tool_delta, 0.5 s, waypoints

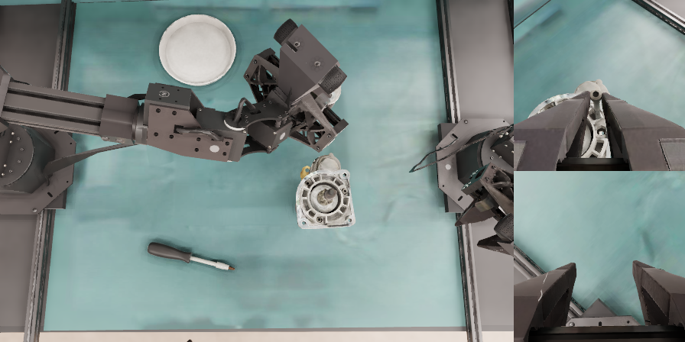R 340 598 22, -30 91 -29, -70 -1 71, 39. L 106 544 243, 62 53 58, 69 0 -73, 7. Camera 799, 2 98 19, 100 -2 0

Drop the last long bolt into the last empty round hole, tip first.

R500500500500500500501 L491505506500500504493
